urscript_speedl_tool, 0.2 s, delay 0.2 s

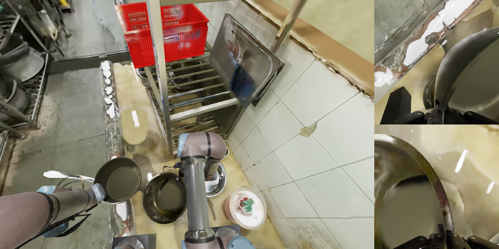R -5 1314 276, -22 95 -22, 67 31 67, 5. L -437 972 90, 39 92 4, 38 -20 90, 4. Camera 1432, 4 85 53, 100 -4 0

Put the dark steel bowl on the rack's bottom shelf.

speedl(in_tool([0.004, -0.022, -0.052, -0.01, 0.01, -0.01]), a=5) # right
rq_move(255) # right
speedl(in_tool([0.000, 0.000, 0.000, 0.00, 0.00, 0.00]), a=5) # left
rq_move(255) # left
